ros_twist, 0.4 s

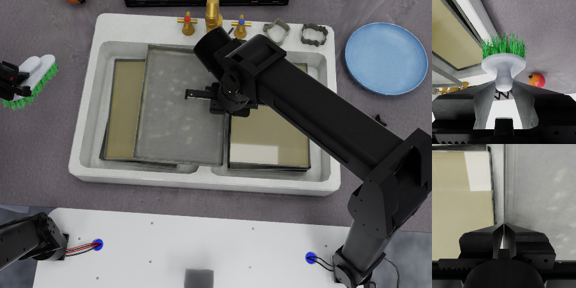R 293 -34 117, 15 12 -98, -2 99 12, 2. L 287 344 221, 51 -21 -83, 35 94 -3, 23. Camera -14 -32 816, 31 2 -95, 7 -100 1

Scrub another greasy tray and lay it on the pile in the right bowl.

right_twist: {linear: {x: 0.008, y: -0.009, z: -0.001}, angular: {x: -0.01, y: -0.01, z: 0.01}}
right_gripper: {position: 0.000}
left_twist: {linear: {x: 0.000, y: 0.000, z: 0.000}, angular: {x: 0.00, y: 0.00, z: 0.00}}
left_gripper: {position: 0.000}
